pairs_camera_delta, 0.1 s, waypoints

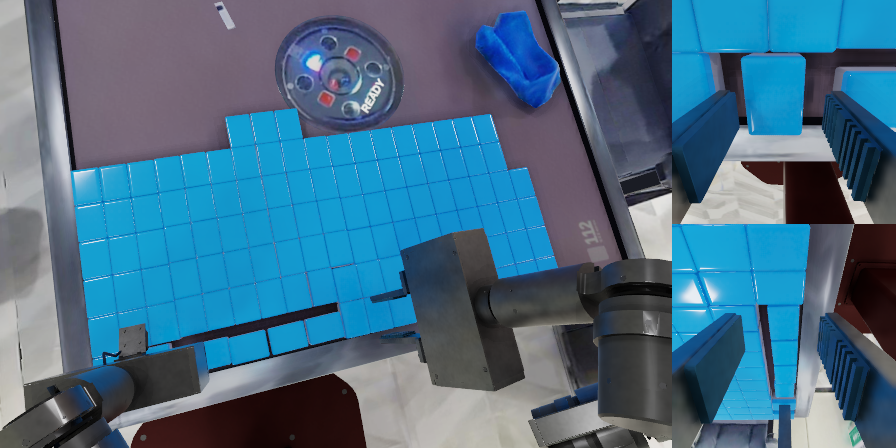R 65 116 536, -47 25 85, 21 96 -17, 41. L -228 183 543, -18 21 96, 96 -17 22, 47. Camera 653, 18 -21 -96

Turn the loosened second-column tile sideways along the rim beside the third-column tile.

R: position x=-1 y=+0 z=+0 rotation rx=+0.1 ry=-0.1 rz=-0.2 grip=-1 | L: position x=-3 y=-3 z=+0 rotation rx=+0.4 ry=-0.5 rz=-0.4 grip=+1
